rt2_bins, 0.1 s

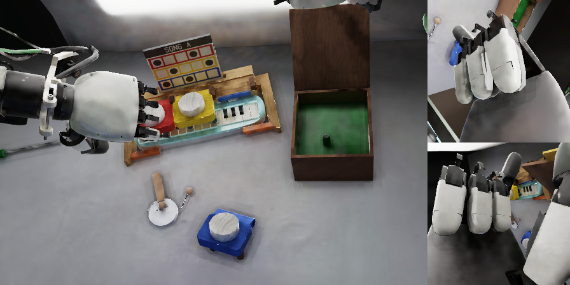R 664 -140 237, 44 2 -90, 6 -100 0, 42, tips 38 108 71, 42 40 77, 22 76 5, 36 77 -8, 48 76 -26. L 433 153 134, -16 0 -99, 30 -95 -5, 56, tips 36 -108 67, 36 -25 70, 23 -70 6, 37 -68 -8, 51 -65 -21. Camera 6 -211 719, 56 29 -77, 20 -96 -22

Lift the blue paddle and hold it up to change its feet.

0 128 128 128 128 128 128 122 128 128 128 128 128 128 128 128 128 128 128 128 128 128 128 123 119 126 128 131 121 89 128 128 128 128 128 128 128 128 128 128 128 128 128 128 128
